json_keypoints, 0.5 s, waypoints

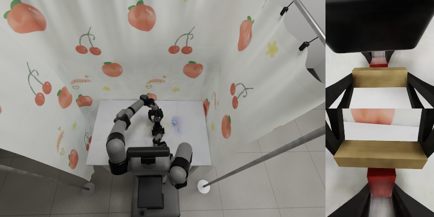R 412 -24 24, 92 16 -36, 17 -99 0, 28. L 428 -20 85, -31 -4 -95, -12 99 0, 71. Camera -199 -46 1370, 50 -2 -87, -2 -100 1
{"right": {"points": [301.2, -42.9, 67.7, 407.5, -0.3, 24.3, 415.6, -47.9, 24.5]}, "left": {"points": [464.2, -15.9, 199.3, 421.8, 25.0, 85.2, 433.2, -65.6, 85.0]}}

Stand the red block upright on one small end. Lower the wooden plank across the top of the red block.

{"right": {"points": [300.1, -43.3, 66.5, 406.7, -6.6, 21.4, 413.0, -43.3, 21.7]}, "left": {"points": [459.4, -18.9, 189.4, 417.1, 16.4, 75.4, 427.4, -63.3, 75.3]}}
